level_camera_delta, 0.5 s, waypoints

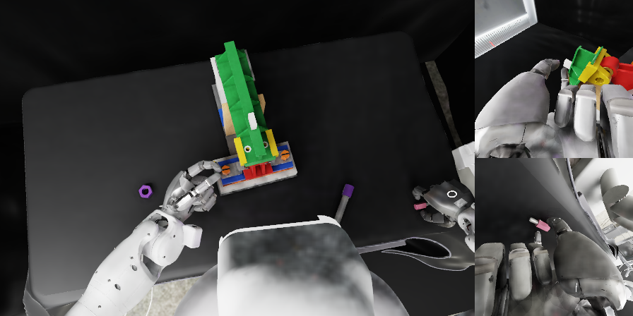R 508 1084 125, 0 100 0, 22 0 -98, 29, tips -44 -77 196, -41 -116 197, -23 -78 94, -2 -80 88, 17 -86 79. L -42 850 172, 83 -48 27, 15 67 73, 11, tips -47 86 187, -47 106 188, -27 82 91, -7 83 86, 12 89 76. Camera 1101, 0 97 23, 100 0 0

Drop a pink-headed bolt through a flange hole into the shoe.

R503506500499500500475t504492497i503510497m500500500r500500500 L500500500500500500501t500500500
